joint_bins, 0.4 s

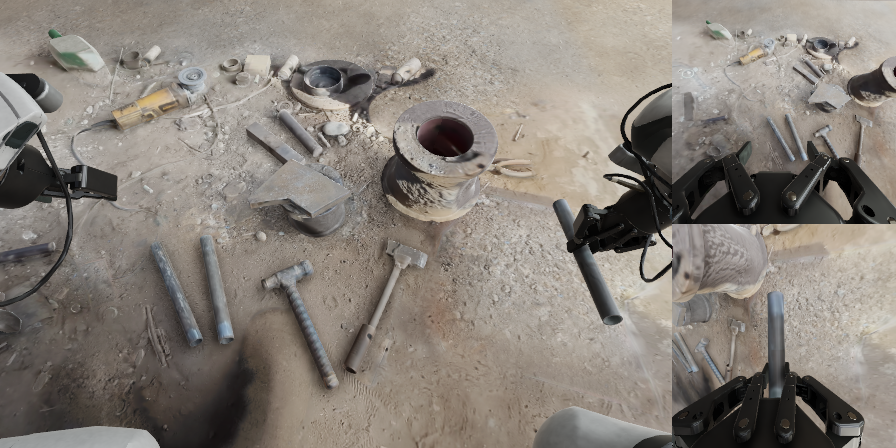R joints -30 -12 5 -146 25 126 -32, 398 -412 207, 6 33 -94, -17 -93 -34, 28. L joints 8 -64 5 -163 -1 127 10, 346 365 408, 49 -1 -87, 2 -100 2, 89. Camera -16 -3 845, 59 3 -81, 3 -100 -2

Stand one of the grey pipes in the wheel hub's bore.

132 153 134 193 135 57 185 1 128 128 128 128 128 128 128 255
